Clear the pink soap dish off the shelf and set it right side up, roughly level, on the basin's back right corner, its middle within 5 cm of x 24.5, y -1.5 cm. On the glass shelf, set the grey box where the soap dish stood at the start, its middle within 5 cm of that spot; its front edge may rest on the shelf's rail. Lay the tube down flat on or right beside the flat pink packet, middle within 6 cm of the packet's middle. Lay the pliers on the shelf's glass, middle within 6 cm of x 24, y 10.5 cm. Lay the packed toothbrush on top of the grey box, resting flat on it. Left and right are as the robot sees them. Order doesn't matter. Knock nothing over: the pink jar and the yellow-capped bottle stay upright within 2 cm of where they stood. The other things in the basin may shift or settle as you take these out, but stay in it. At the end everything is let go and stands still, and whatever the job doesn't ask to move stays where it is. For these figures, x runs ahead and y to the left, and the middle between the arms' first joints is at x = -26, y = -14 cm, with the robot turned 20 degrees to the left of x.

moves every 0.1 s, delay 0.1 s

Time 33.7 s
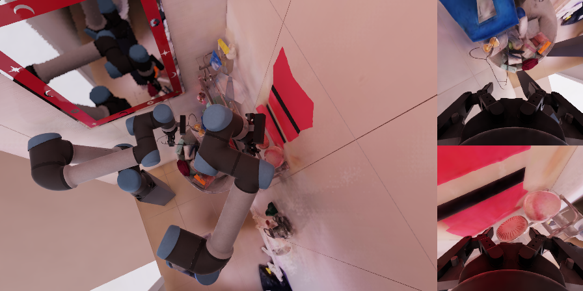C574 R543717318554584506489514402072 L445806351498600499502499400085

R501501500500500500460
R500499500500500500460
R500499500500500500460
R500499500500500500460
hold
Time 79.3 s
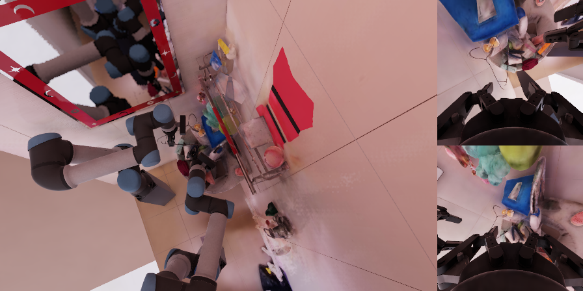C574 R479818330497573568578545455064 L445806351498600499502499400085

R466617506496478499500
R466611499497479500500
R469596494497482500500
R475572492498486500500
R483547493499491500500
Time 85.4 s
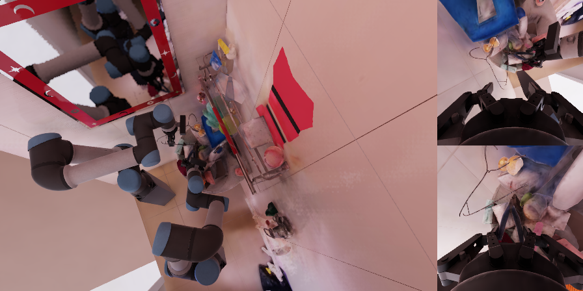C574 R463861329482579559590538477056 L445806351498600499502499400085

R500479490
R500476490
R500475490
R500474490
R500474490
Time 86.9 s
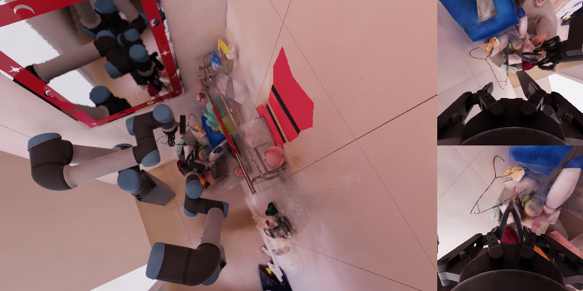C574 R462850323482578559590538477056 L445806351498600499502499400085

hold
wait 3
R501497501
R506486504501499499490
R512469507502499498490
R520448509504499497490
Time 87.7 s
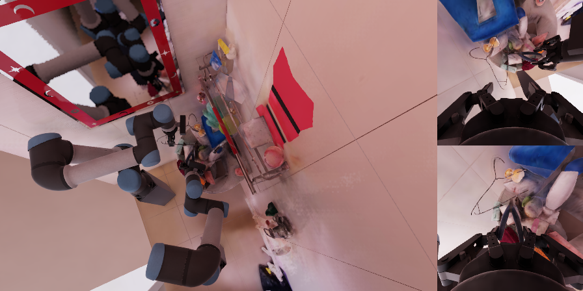C574 R463848324482578560590538478056 L445806351498600499502499400085

R528425509505499495490
R534404506507499494490
R538385499508499492490
R540369488509499491490
R531395486507500493490
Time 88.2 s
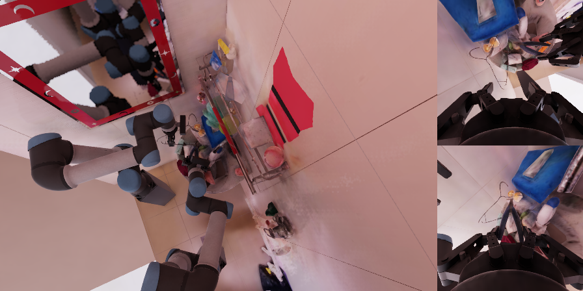C574 R473822326486575564592534481056 L445806351498600499502499400085

R529388474507500492490
R526383461507500491490
R519407466505500493490
R516398453506500492490
R511396441506500491490
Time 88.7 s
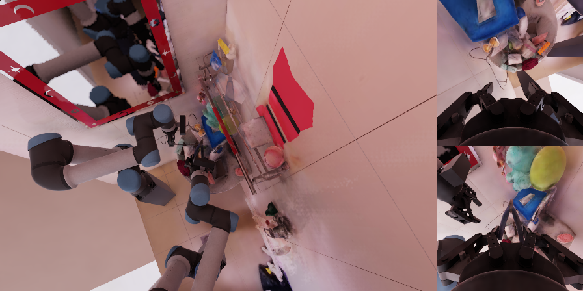C574 R481789317492571569595527483056 L445806351498600499502499400085

R506391428507500490490
R503415440505500492490
R498420434505500492490
R493429433505500492490
R490435432504500492490
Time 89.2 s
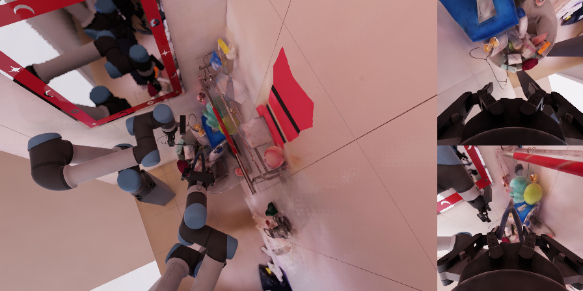C574 R482762299498568574597520485056 L445806351498600499502499400085

R488445437504500493490
R489459450503500495490
R492474467502500497490
R495485480
R497492490
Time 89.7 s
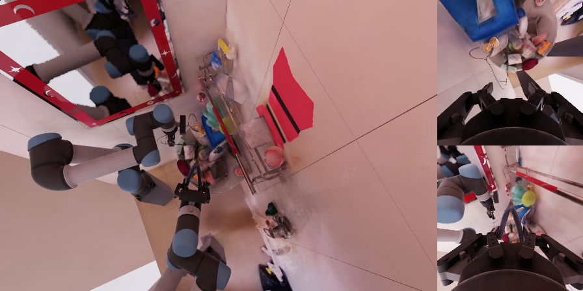C574 R479748283502565576598514485056 L445806351498600499502499400085

R499496495
R500498498
hold
hold
hold
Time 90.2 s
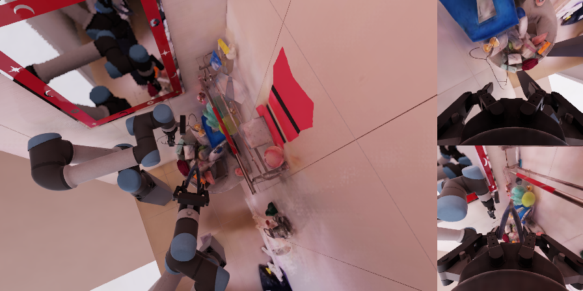C574 R479747282502565576598514485056 L445806351498600499502499400085

hold
R501498502
R503491506
R508480513499500499490
R513468521498499499490
R520456531497499499490
R526446540496499499490
R532439549495499498490
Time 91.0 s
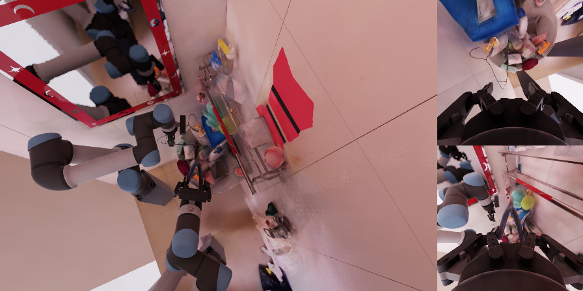C574 R482738287502566575598513486056 L445806351498600499502499400085

R538434557495498498490
R544433565494498498490
R549435571494498498490
R553439576494498498490
R555446579493498498490
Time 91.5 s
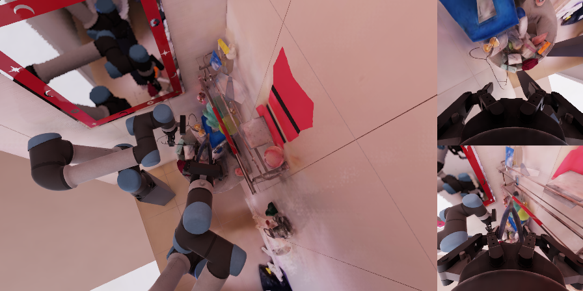C574 R494718305502570572599510487056 L445806351498600499502499400085

R557454580493498498490
R557463579493498498490
R556473577494498499490
R553482572494498499490
R549490566495498499490
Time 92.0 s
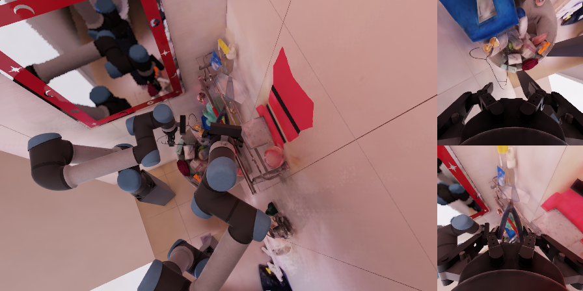C574 R511705328502574567599508489056 L445806351498600499502499400085

R544496558495498499490
R538501549496498499490
R531504540496499499490
R523505529497499499490
R515505519
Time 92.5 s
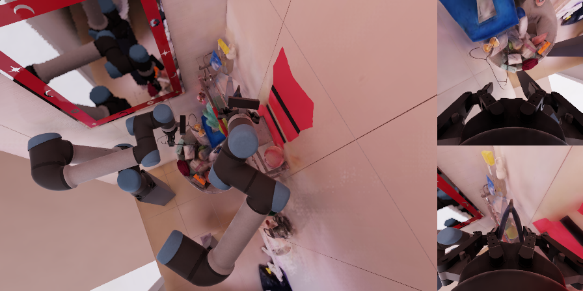C574 R522703343501577564599506490056 L445806351498600499502499400085

R509504512
R506504507
R504503504
R503503503
R502503502
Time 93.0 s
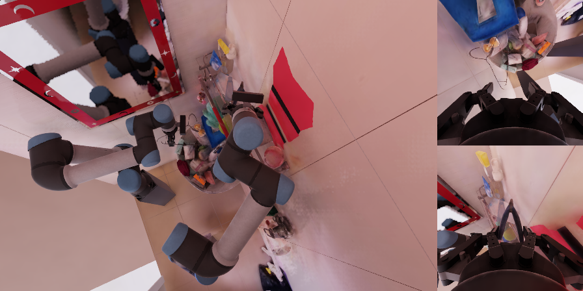C574 R524704346501577563599506491056 L445806351498600499502499400085

R501503502
R501502501
hold
hold
hold
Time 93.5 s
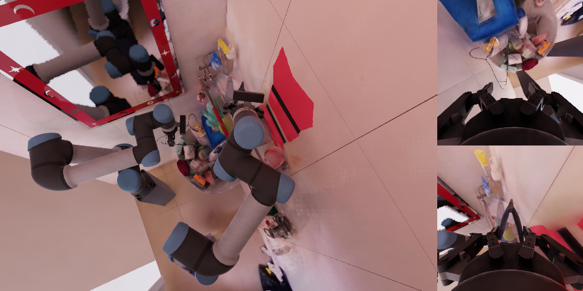C574 R525704346502578563599506490056 L445806351498600499502499400085

R501505501
R503511503
R505516504
R506518505
R506519505
R505515504
R504516503
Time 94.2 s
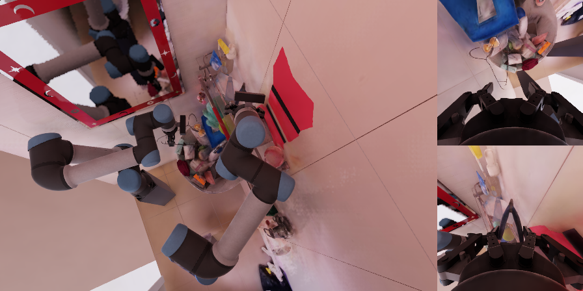C574 R527710348501578562599506490056 L445806351498600499502499400085

R503516501
R502515500
R501512499
R500510499
R499507499
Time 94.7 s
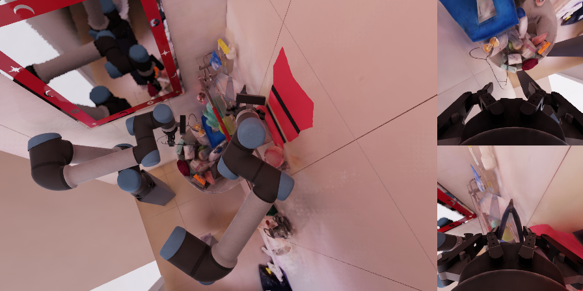C574 R528715349501578562599506490056 L445806351498600499502499400085

R499506499
R498504498501500500514
R498502498501500500509
R498500498501500500509
R499498498501500500509
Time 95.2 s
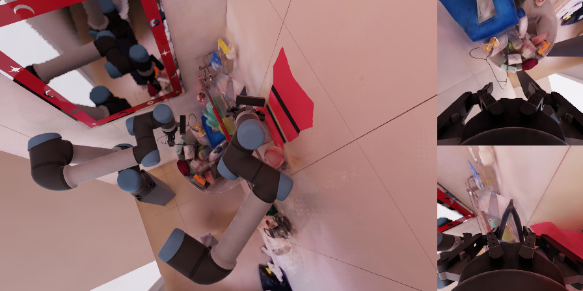C574 R528717349501578562599506490058 L445806351498600499502499400085

R499497498501500500507
R499498499
R499498499
hold
hold
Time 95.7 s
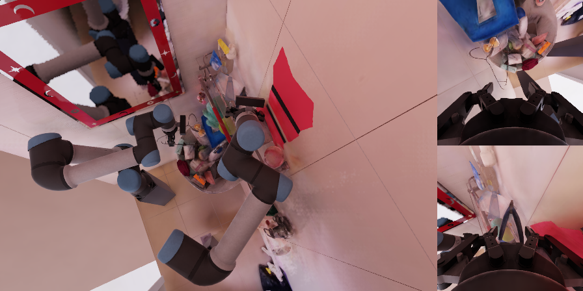C574 R527717348501577563599506490065 L445806351498600499502499400085

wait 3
R501495500
R500489500
R501483500
R501480501
R501478501
R501483501
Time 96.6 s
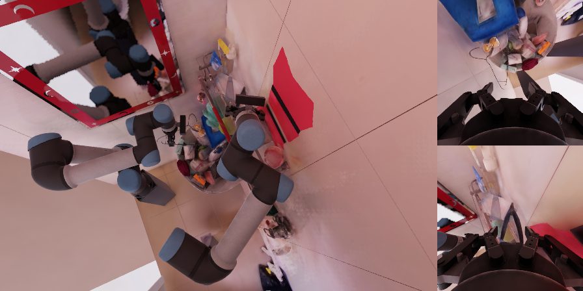C574 R527712348502577563599506490065 L445806351498600499502499400085

R498485498
R496486494
R493486491
R491486488
R490486487
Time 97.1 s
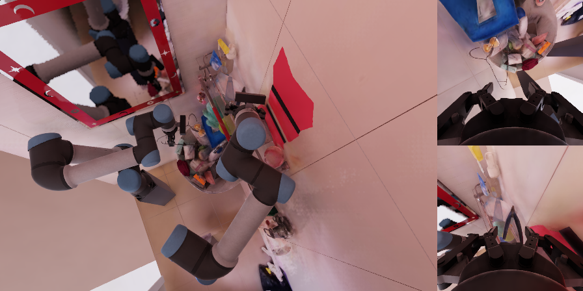C574 R526707347501577563599506490065 L445806351498600499502499400085

R489485486
R490485487
R492488490
R494492493
R496495496
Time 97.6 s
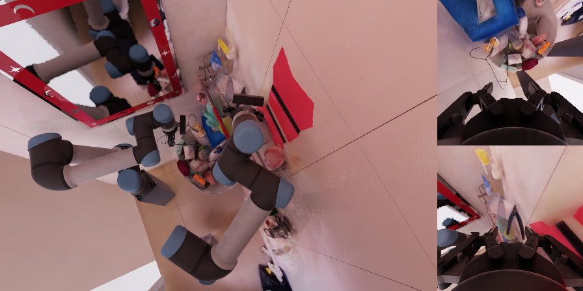C574 R524703343501578563599506490065 L445806351498600499502499400085

R497497498
R497498499
R498498499
R498499499
hold
hold
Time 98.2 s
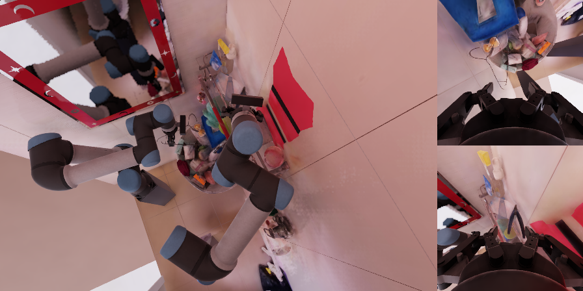C574 R523703343501578563599506490065 L445806351498600499502499400085

hold
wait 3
R498501498
R491501491
R480502480500501499500
R467504466501502498500
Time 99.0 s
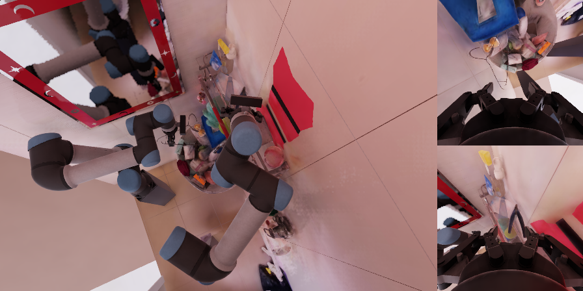C574 R522703341501578563599506490065 L445806351498600499502499400085

R456509453502503497500
R448515440502504497500
R443523431503504496500
R442532426503504496500
R445538425503504496500
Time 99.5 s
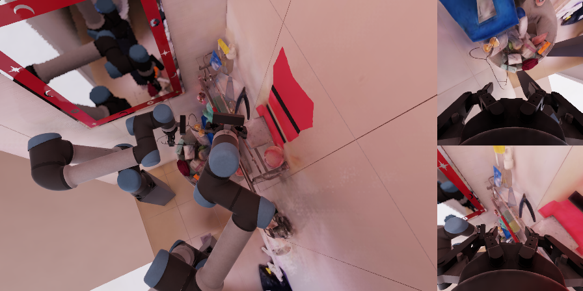C574 R508706325506576564599503487065 L445806351498600499502499400085

R451541430503504497500
R460540439503503498500
R471533454502502498500
R482523470
R490514483
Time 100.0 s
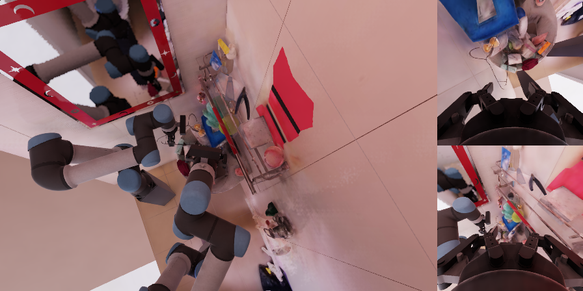C574 R495717307510574566599500484065 L445806351498600499502499400085

R495507492
R498504497
hold
hold
hold
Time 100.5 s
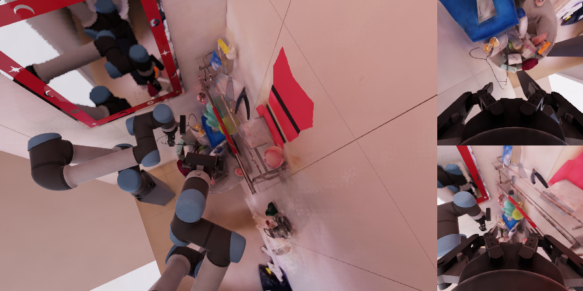C574 R493719304511574566599500484065 L445806351498600499502499400085

R501498501
R501498501
R501498501
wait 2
R500505504
R500519513499501501500
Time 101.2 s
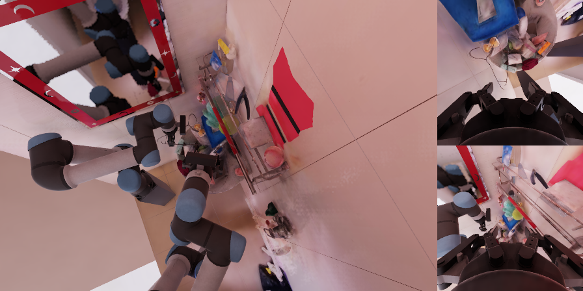C574 R493719305511574566599500484065 L445806351498600499502499400085

R498541527
R493568542497501501500
R486598554495502501500
R475626559494502501500
R477606546495501501500
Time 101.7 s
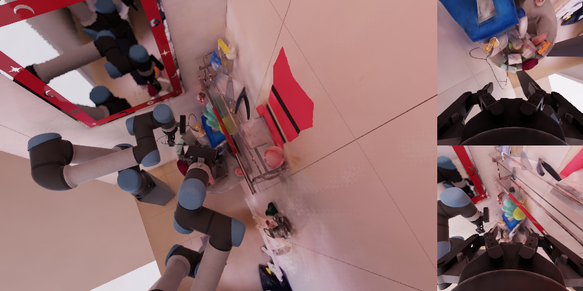C574 R492736316511576564598501483065 L445806351498600499502499400085

R467623542495501500500
R457638534494502500500
R464613524495501500500
R454631515495502499500
R465597506496501499500
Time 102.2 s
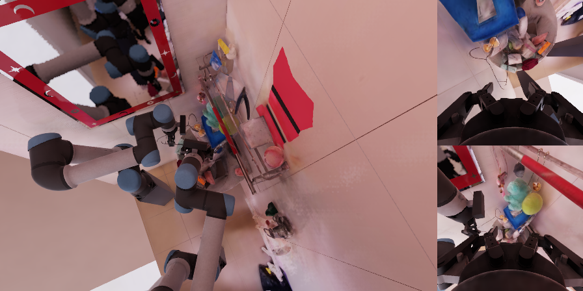C574 R482772327511579560598500481065 L445806351498600499502499400085

R456614497496501499500
R450626485496501498500
R459603484497501498500
R456610473497501498500
R457606463498501498500
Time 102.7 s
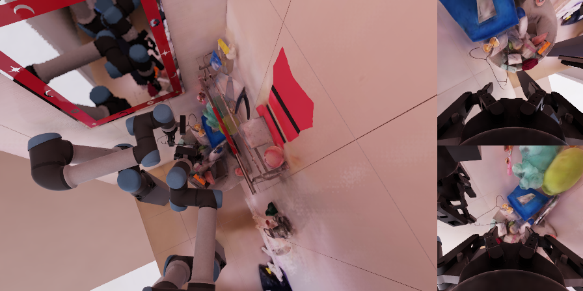C574 R470805326513581556598498480065 L445806351498600499502499400085

R459602457498501498500
R464591455498501498500
R473570461
R482546472
R489527482
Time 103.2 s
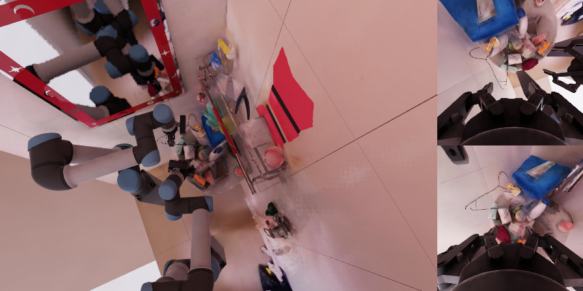C574 R459832315515582555598496479065 L445806351498600499502499400085

R494515489
R497508493
R498505495
R499503497
R500501498
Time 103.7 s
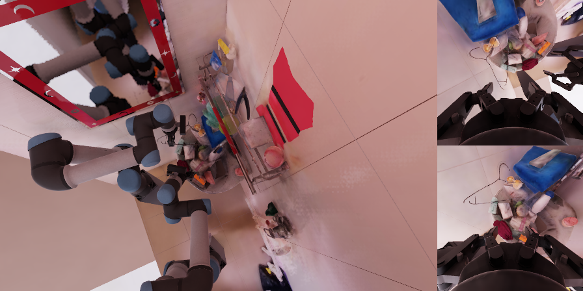C574 R458835313516582554598495479065 L445806351498600499502499400085

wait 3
R500498501
R500498501
R500498501
R500498501
R500498501
hold
hold
R497502508501500499500
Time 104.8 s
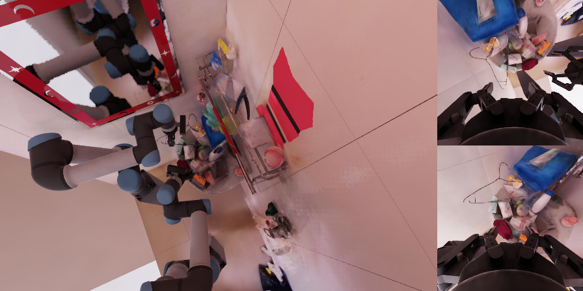C574 R457835312516582554598495479065 L445806351498600499502499400085

R488509527504500500500
R476520550507500500500
R462534571510499501500
R452548582512499501500
R448555580513499502500
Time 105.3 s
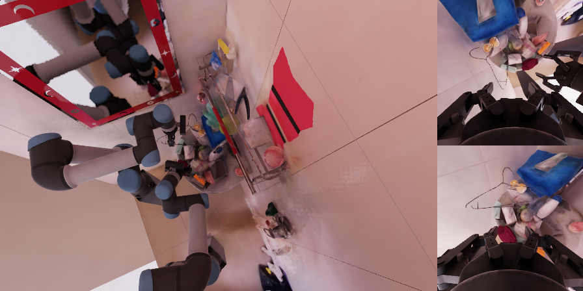C574 R452840325515579559598497479065 L445806351498600499502499400085

R455551564511499502500
R467539543508499501500
R479526524504499501500
R489516512
R494509505
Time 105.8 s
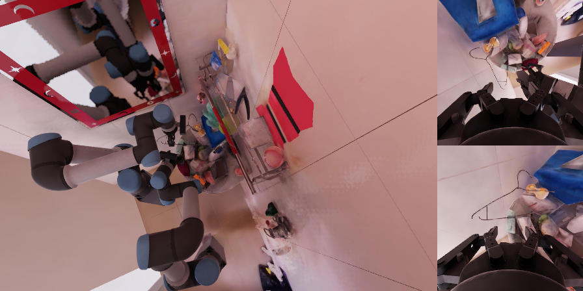C574 R441851341514573567598500480065 L445806351498600499502499400085

R497506502
R498504500
R498503500
R499502499
hold
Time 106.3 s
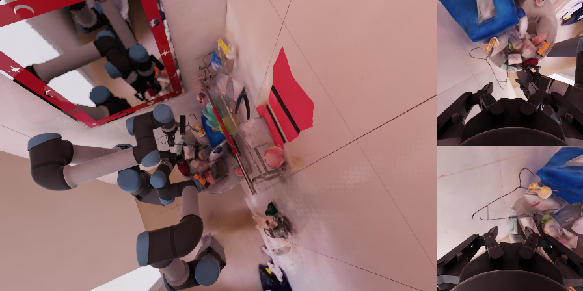C574 R440852341513573567598500480065 L445806351498600499502499400085

hold
hold
hold
R502503504499500500460
R504506509498500500460
R506509514496500501460
